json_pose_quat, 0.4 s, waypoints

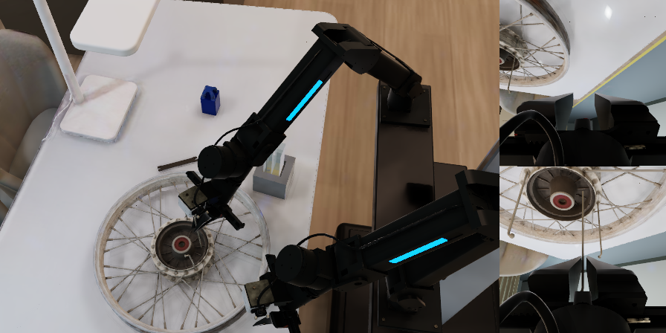R 429 154 214, 46 52 -72, -76 66 0, 2. L 274 332 239, 63 29 -72, -41 91 0, 25. Camera 246 607 1218, 8 -52 -85, -99 -15 0
{"right": {"position": [0.429, 0.154, 0.214], "rotation": [0.341, -0.386, 0.844, 0.154], "gripper": 0.002}, "left": {"position": [0.274, 0.332, 0.239], "rotation": [0.363, -0.196, 0.908, 0.079], "gripper": 0.025}}

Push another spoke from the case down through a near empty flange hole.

{"right": {"position": [0.416, 0.157, 0.213], "rotation": [0.344, -0.388, 0.841, 0.155], "gripper": 0.000}, "left": {"gripper": 0.026}}
